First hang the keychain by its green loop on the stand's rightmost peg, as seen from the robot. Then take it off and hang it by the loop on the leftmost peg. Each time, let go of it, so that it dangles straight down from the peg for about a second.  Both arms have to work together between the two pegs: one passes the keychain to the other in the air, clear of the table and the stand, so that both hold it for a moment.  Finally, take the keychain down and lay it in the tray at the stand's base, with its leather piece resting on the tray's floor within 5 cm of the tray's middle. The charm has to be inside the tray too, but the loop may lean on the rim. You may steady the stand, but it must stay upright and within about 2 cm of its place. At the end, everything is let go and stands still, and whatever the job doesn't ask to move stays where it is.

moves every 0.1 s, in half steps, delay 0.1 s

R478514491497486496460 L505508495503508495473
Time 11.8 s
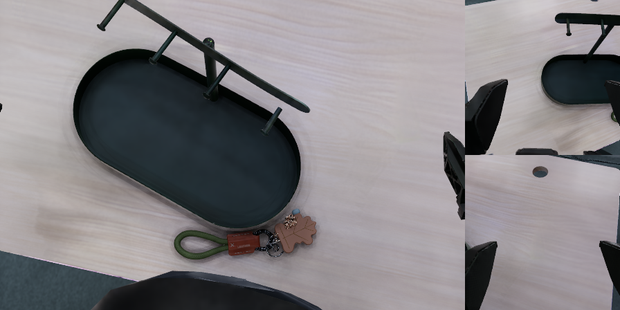C578 R560652288490557582599507508082e541646223 L441639296546563563584493446082e425634237

R455526483495470493460 L512516490507516493473
R437532478494458491460 L516520487509520490485
R432528481496454488474 L516518487511522492500
R430528481496454488487e513498455 L516518487511522492500e508508464
R430528481496454490500e517496459 L516518487513522492500e504502461
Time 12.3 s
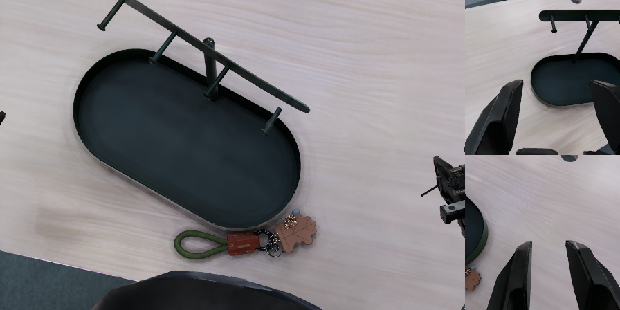C578 R550659283476562574596502529025e540647217 L444643293557557559576490436055e429638233

R430530479497454492500 L518516489512522490500
R428532480497456492500 L519514491514522489500
R433534477496456490500 L518518489512522490500
R433534477494456491500 L520520485511524490500e500496476
R435534474494456491500e522492486 L520520485511524490500e494492477
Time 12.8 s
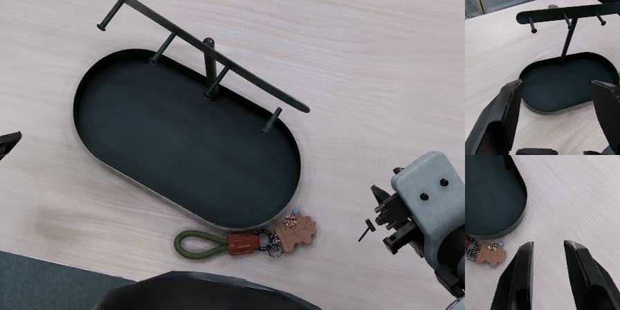C578 R536666278458568560581497559023e542646210 L447648291570547554565490425055e431640227

R435536474494456489500e523492492 L520518485511524490500
R433538473492456491500 L520516488512524488500
R431538473493456493500 L520520485510524488500
R436538472492458491500 L520522485510524488500e495494495
R439536474494458489500 L519522483511522490500e491492495
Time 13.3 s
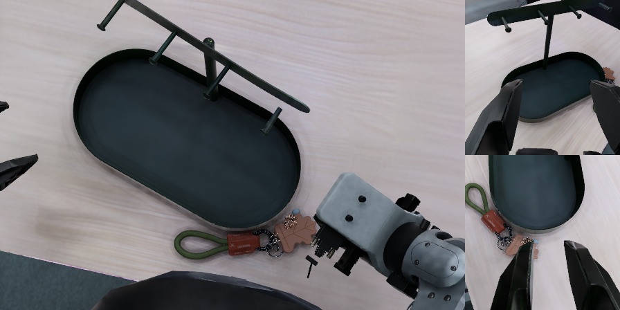C578 R521674273446574540556496583023e545645209 L451653287581538544551491414055e431640224

R441538473494458489500 L519520483510522488500
R441538473494458489500 L520518486512522488500
R440540472492458489500 L520520485512524488500
R440538472492458487500e502500536 L519522483511522490500e494498513
R445536473494460489500e498500537 L515522483509520490500e490492512
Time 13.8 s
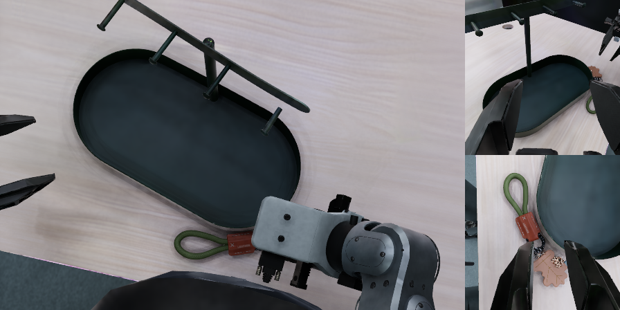C578 R508683267443580518527497596023e545645214 L455658284590528533535495407055e431640226

R451532474494466491500 L516514485509518490500
R462528478493472493500 L512512490509514490500
R476516488497482496500 L507504493505510495500
R482514491497486496500 L505504495503508495500
R481510493500488498500 L507502495505508495500e488488510
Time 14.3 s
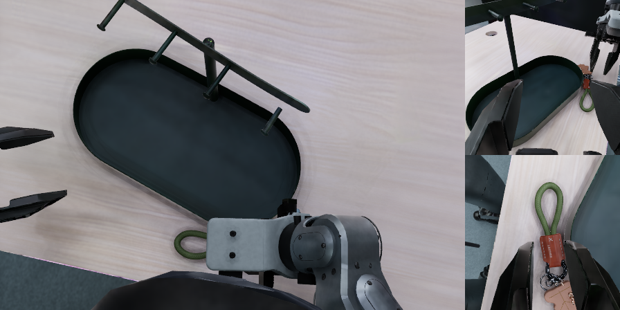C578 R499689263446584502505500600023e544645220 L457662282594523524525497403055e430639228

R481510495499488496500 L505502495505508495500
R483508497500490498500 L506502497505506495500
R488506498500492498500 L504502497504504497500
R488506498500492498500 L504500497504504497500
R488504498500492498500 L502498498504504497500
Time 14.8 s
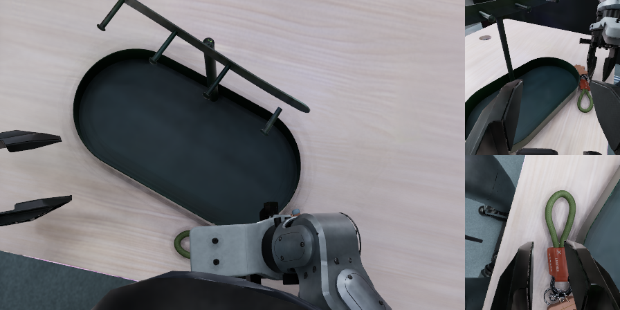C578 R496691261447585497497502600023e542645223 L459663281596520520521498402055e429638230

R488504498500492498500 L502500500504506497500e486486513
R490504500500494500500 L502498500504504497500e486484513
R492502501e504496512
R496498503e506496509 L502496500
R496496501
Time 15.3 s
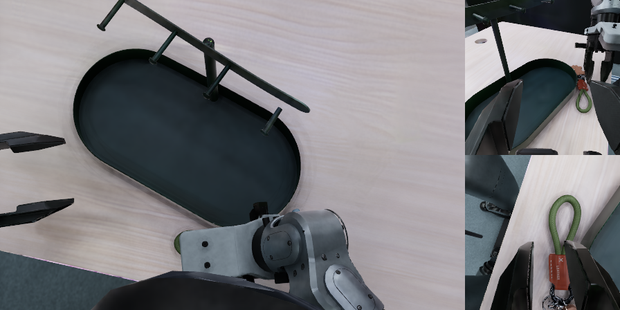C578 R494692260449586494491502600023e542645224 L459663280597518517518500402055e427636232

R494496501
R494496503
R496496503
R498496502
hold
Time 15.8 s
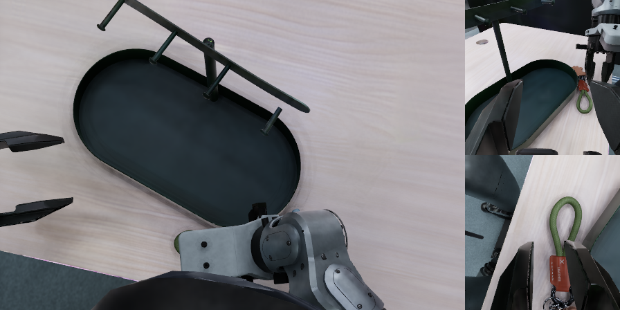C578 R494692260449586494492502600023e542645225 L459663280597518518518500402055e427636232

hold
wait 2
R490518502
R482530501
R486534498
R489530496
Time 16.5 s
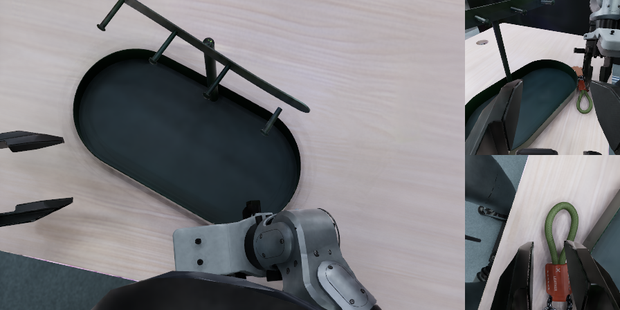C578 R492694261448585495493501600023e540645226 L459663280597518518518500402055e427636232

R487526496
R487524496
R491522495
R495514497
R493514495
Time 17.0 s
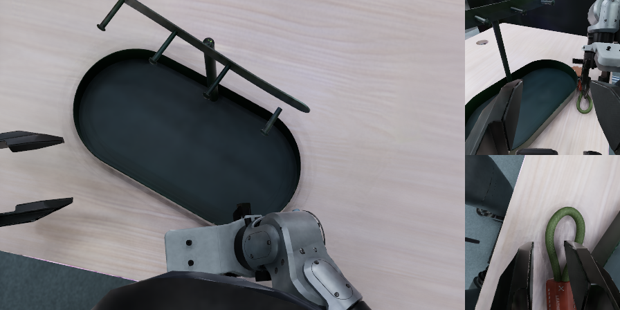C578 R489699261448585495493502600023e538645227 L459663280597518518518500402055e427636232

R491514495
R491516495
R493514495
R495510495
R497506494
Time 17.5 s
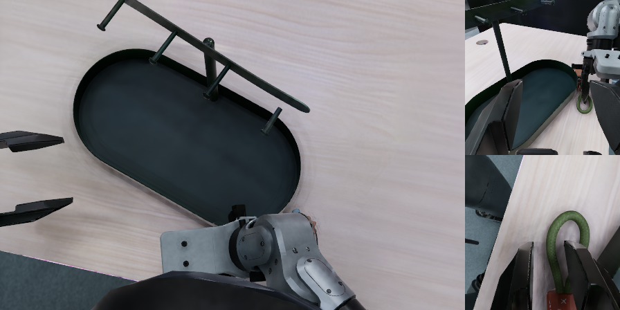C578 R488702261448585495493502600023e536646227 L459663280597518518518500402055e427636232

R497502496
R497502496
R497502496
hold
hold
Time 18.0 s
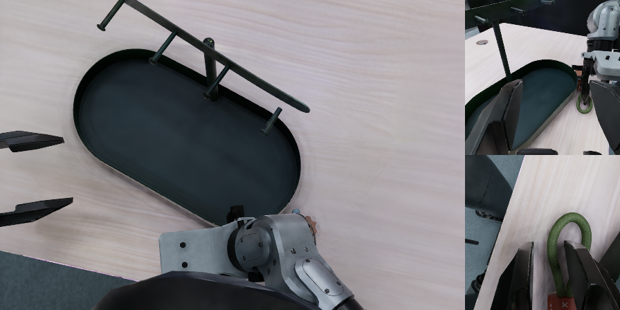C578 R488702261448585495492502600023e536646227 L459663280597518518518500402055e427636232

hold
hold
R500502498500502498477
R500502498500502498477
R502502498498500498491
R504502499500500498493
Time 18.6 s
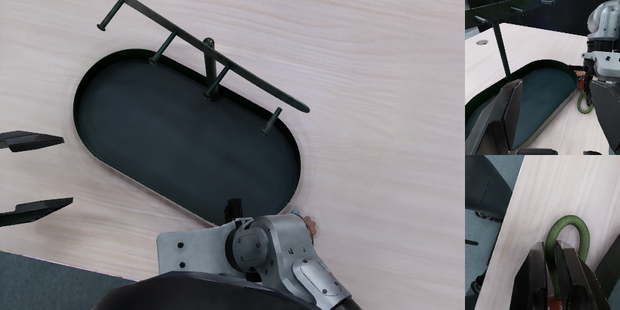C578 R487702261448585495493501600008e536646227 L459663280597518518518500402055e427636232

R504502499500500500493
R504502499500500500493
hold
hold
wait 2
R510472498498502514493
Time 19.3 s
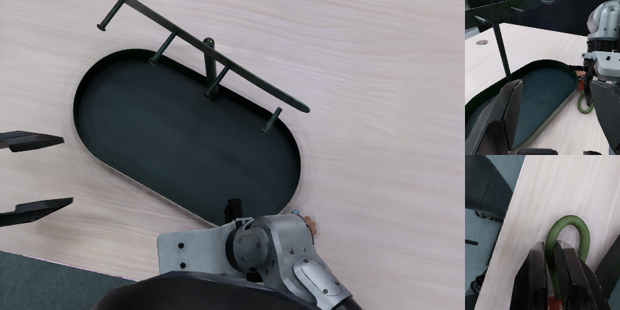C578 R487702261448585495492501600008e536645227 L459663280597518518518500402055e427636232

R516444497497502531493
R509418503500502547493
R494404513503502556493 Le489486508
R496402515503504556493 Le487484508
R499402516503506556493
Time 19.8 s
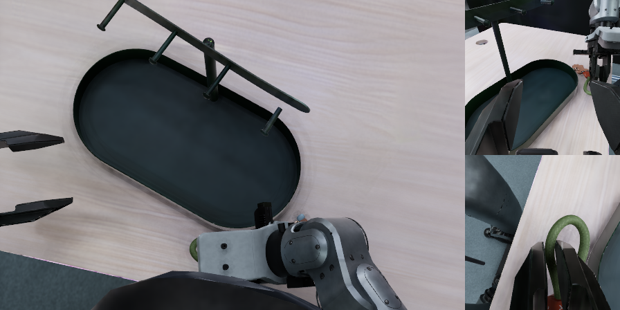C578 R493692259430571493494504600008e544645222 L459663280597518517518501402055e426635232

R501402516503506554493
R505404517505508554493
R507412517504508550493 L527504493500506498500
R509418519504508548493 L559506486499510496500e498498502
R507436517504506538493 L560506484499512496500e499498504
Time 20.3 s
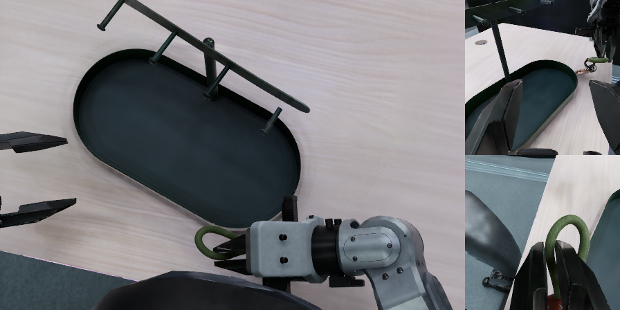C578 R495675260409541496498504600008e549644218 L461663280597517517518500402055e426635232

R511444516504506536493 L567508477499516496500
R513444516505506540493 L571508478501514494500
R513450514506506534494 L564506481501514494500
R513450516506508535493e513494508 L567506479501514494500
R515448518504508538494e514492512 L573508478499516494500
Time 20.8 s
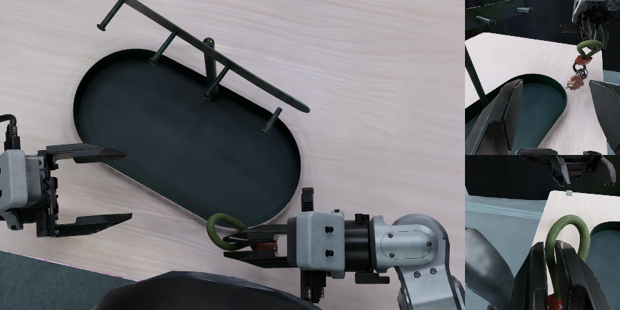C578 R498665262402518500500503600008e549644217 L475664276599512509509499400055e427637233

R513456516504506534493 L565508479499514496500
R511454516504506536493 L563508479499514496500
R513456516506506535493 L563508477501514496500
R515456520506508534494 L563506477501514496500
R513468516506506521494e513492514 L542504483500510498500
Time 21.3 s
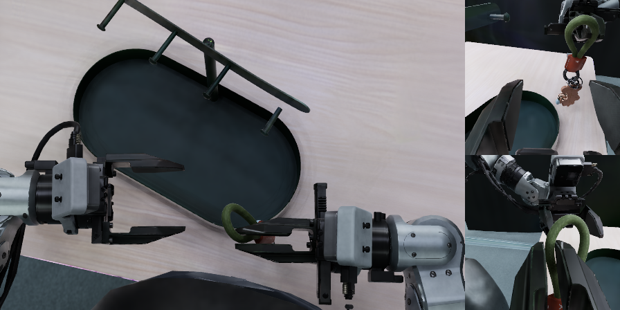C578 R500657264400493503503504600008e550643219 L489666273600508501501499400055e432641234

R511472514505506517494e517490515 L536502486500510498500
R508474511505504517494 L534502486502508498500
R506474511503506520494 L536502486501508496500
R506478511505504515494 L530502487500508498500
R506480511504504513494 L527502489500508498500
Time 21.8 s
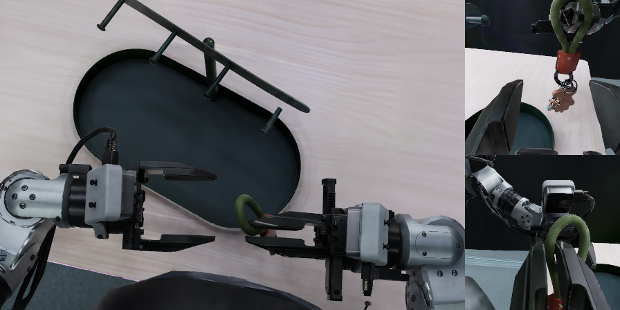C578 R503654265402481505505504600007e551643220 L496666271600506496496499400055e435643235

R506480511504504512494e511492514 L521504490500506500500
R506480513506504509494e514490514 L521502490
R504484510504504510494 L519502491500506498500
R502484510504504510494 L519500491502506498500
R504484510504504510494 L519500491502506498500
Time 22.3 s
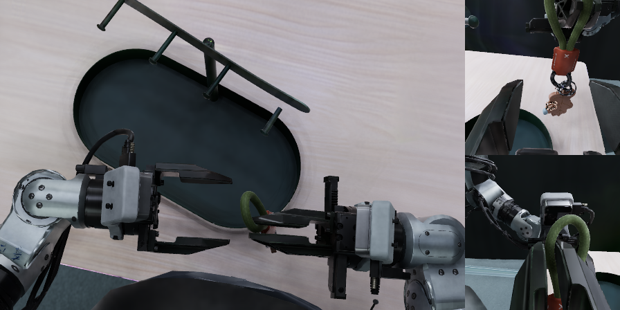C578 R503652265403475506505504600007e552642222 L499667270600505494494499400055e436644236

R503488508503502508494 L512500490
R503488508505502505494e506496509 L509500492
R504490510e508494509 L507498493
R501490508 L507498493
R501492508 L507498493
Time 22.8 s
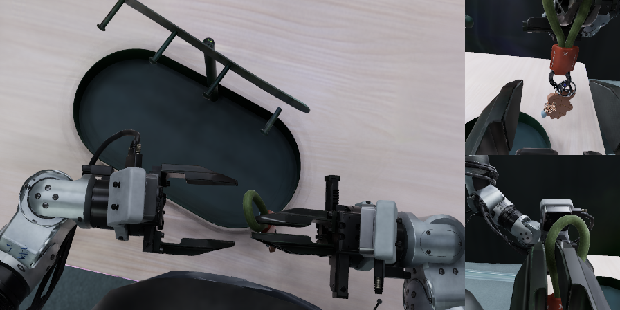C578 R504651265404473506505504600007e552642223 L500667270600505493493499400055e437644236

R501492506 L507498493
R503494506 L506496497
R501496504 L504498497
L504498499
hold
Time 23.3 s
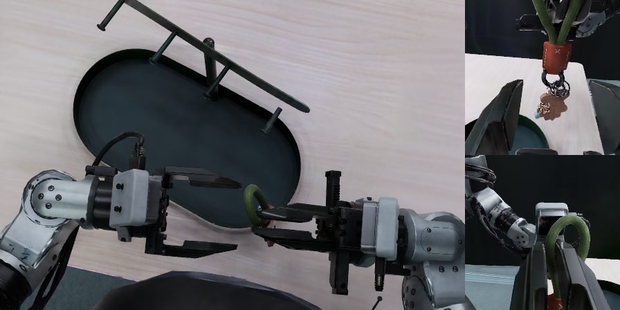C578 R504650266404471507506502600007e552642223 L501667269600505492492499400055e437644236

hold
hold
hold
L514500498
L526500496498498502500
L531500493
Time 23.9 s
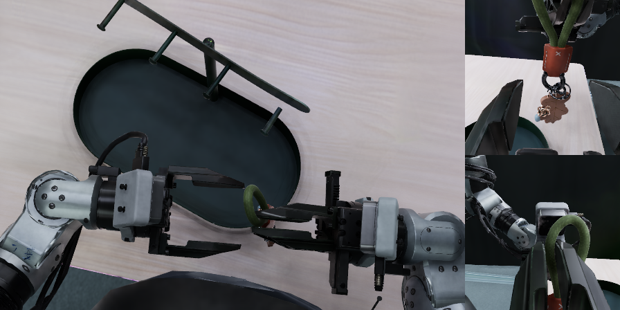C578 R504650266404471506506503600007e552641223 L503667269600504492492500400055e438645236

L519500495
L515500493
L513500496
L515500495
L515502495
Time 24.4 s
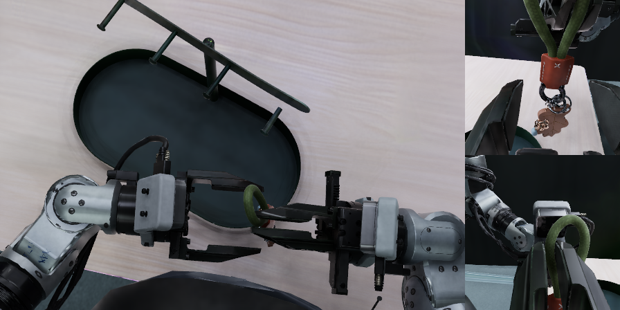C578 R504650266404472506506503600007e552641223 L507667268600505493493499400055e439645236

L514500498498500502500
L514500498
L513500496
L510500496
L506500497
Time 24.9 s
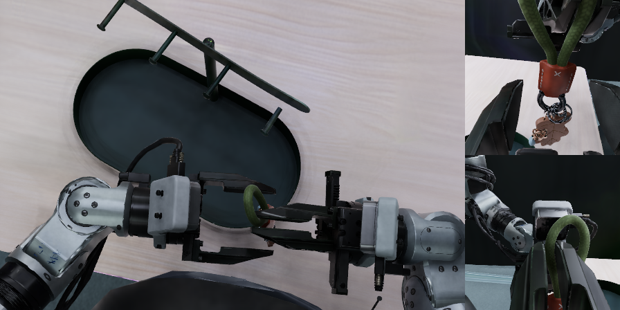C578 R504650266404472507506503600007e552641223 L510667267600506493493498400055e440646236

hold
hold
hold
L500500500500500500460
L500500500500500500460
L500500500500500500460
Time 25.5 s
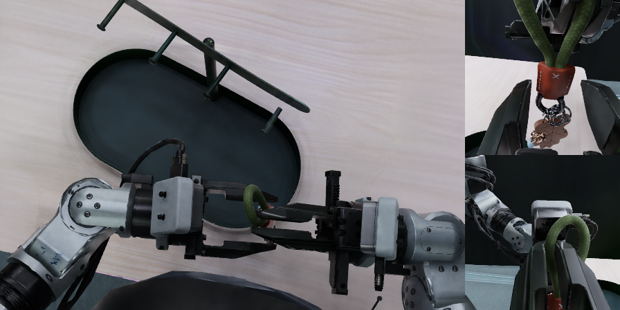C578 R504650266404472506506503600007e552641223 L511667267600506493493498400032e440646236

L500500498500500500477
L500500498500500500477
L500500498500500500477
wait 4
R500500500500502500514
R500500500500502500513
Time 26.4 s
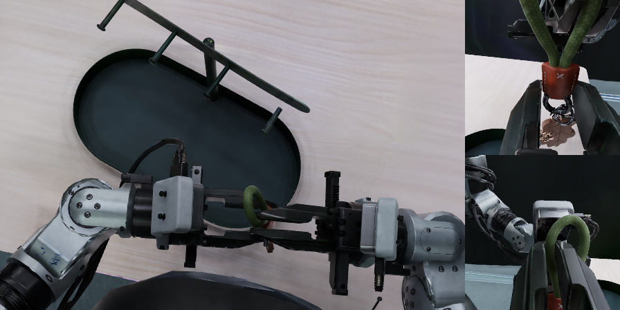C578 R504650266404472507506503600009e552641223 L511667267600507494494498400023e440646236

R500500498500500500509
R499502496
R499502496
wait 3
R526508500499502496500 L481500509500494502490
R553516499497506492500 L462502515499486506490
R558520506493518485500 L466506524500474510490
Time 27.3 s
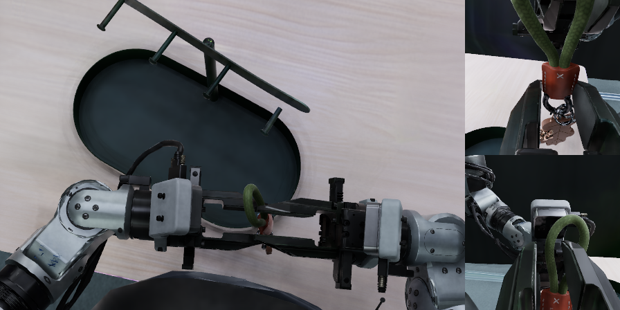C578 R506651266404473507507503600019e553641222 L509667267600508495495498400023e439646235

R547516514492528479500 L481506532502466512490
R533514517491532473500 L493510534503462516490
R525514518491532473500 L495514531501462518490
R525514518491532473500 L497514531501460518490
R528514520491532471500e536466472 L497514531501460518490
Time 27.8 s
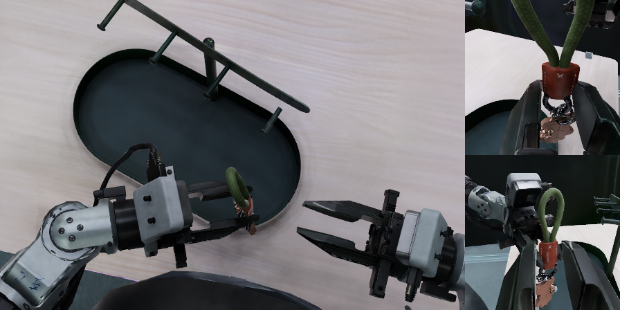C578 R516655268405492530529507595019e561636215 L505670273596518521522498402023e436644229

R530514519491532471500e534462474 L497514531503462518490
R525514518491530473500 L497514531503464518490
R514510512493520483500 L497510519502476512490
R514510510495518483500 L498508514500478512490
R518510511495518483500 L500508512500480510490
